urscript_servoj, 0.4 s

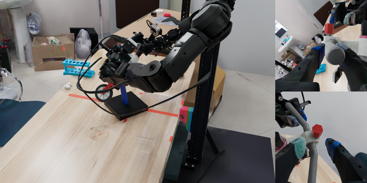R joints 30 42 -60 59 17 17 70, 330 -78 272, 40 85 34, 79 -51 35, 30. L joints -47 -39 63 68 3 -26 -54, 340 19 283, 15 -99 -2, -76 -11 -64, 15. Camera -55 1004 776, 27 -79 -55, -95 -32 0
servoj([0.5252, 0.7377, -1.0558, 1.0296, 0.2988, 0.2966, 1.2249]) # right
rq_move(173) # right
servoj([-0.8178, -0.6877, 1.0984, 1.1867, 0.0449, -0.4579, -0.9377]) # left
rq_move(214) # left

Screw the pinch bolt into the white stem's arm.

servoj([0.5919, 0.9658, -0.9607, 1.3636, 0.1031, 0.2924, 0.9322]) # right
rq_move(171) # right
rq_move(255) # left
